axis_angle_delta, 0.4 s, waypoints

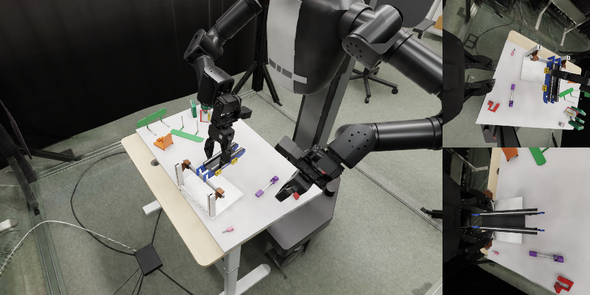R 393 14 154, 24 5 -97, -17 99 1, 56. L 299 270 172, 13 -41 -90, -95 -31 0, 22. Camera 788 645 964, -40 -59 -70, -83 56 0

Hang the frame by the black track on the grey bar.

right position: -0.1 0.1 -0.5; rotation: -0.33 0.42 0.85 0.6; gripper: 1.5
left position: 0.0 0.0 0.0; rotation: -0.83 -0.07 0.56 0.3; gripper: 2.2
